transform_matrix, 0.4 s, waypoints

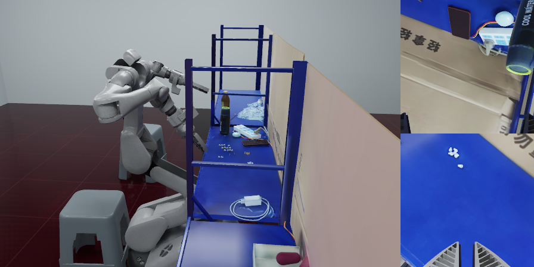R 389 -193 142, 60 12 -79, 57 -76 32, 13. L 350 341 305, 92 1 -38, -14 94 -32, 119. Camera 550 -1761 798, -11 93 -34, 99 11 0
right matrix: 0.563 0.570 0.598 0.389 0.641 -0.758 0.119 -0.193 0.521 0.317 -0.792 0.142; gripper: 0.013
left matrix: -0.354 -0.145 0.924 0.350 -0.348 0.937 0.014 0.341 -0.868 -0.317 -0.382 0.305; gripper: 0.119

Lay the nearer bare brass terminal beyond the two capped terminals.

right matrix: 0.516 0.659 0.547 0.422 0.741 -0.664 0.101 -0.147 0.430 0.353 -0.831 0.154; gripper: 0.015
